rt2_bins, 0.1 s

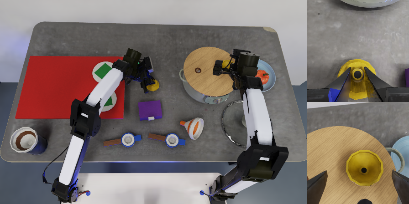R 486 -349 209, 71 -6 -70, -13 -99 -4, 87. L 494 -33 62, 12 -63 -76, -98 -20 1, 15. Camera -1 -3 993, 38 -3 -92, -1 -100 3

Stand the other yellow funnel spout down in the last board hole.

0 125 135 129 138 125 125 1 128 127 135 121 132 135 255
